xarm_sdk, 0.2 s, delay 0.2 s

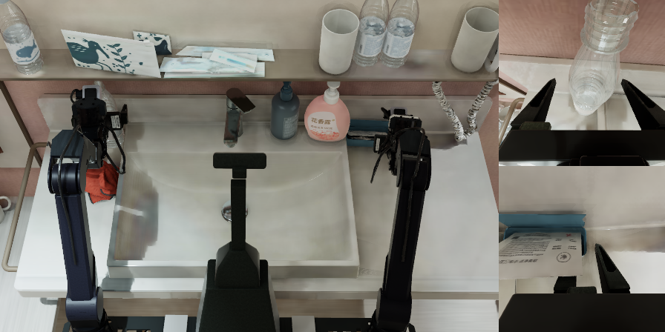R 508 -404 43, 78 -7 -63, -9 -100 0, 26. L 524 359 146, 90 6 -43, 7 -100 0, 101. Camera -498 -22 1404, 56 0 -83, 0 -100 0
right.set_servo_cartesian([508.2, -404.4, 43.0, 179.8, -51.2, -4.8])
right.set_gripper_position(221)
left.set_servo_cartesian([524.1, 359.0, 146.1, -179.9, -64.7, 3.7])
left.set_gripper_position(850)

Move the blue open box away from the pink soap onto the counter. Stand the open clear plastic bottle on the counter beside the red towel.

right.set_servo_cartesian([517.0, -405.7, 36.0, 179.8, -51.3, -4.8])
right.set_gripper_position(0)
left.set_servo_cartesian([533.7, 357.5, 138.1, -179.6, -63.9, 3.4])
left.set_gripper_position(374)
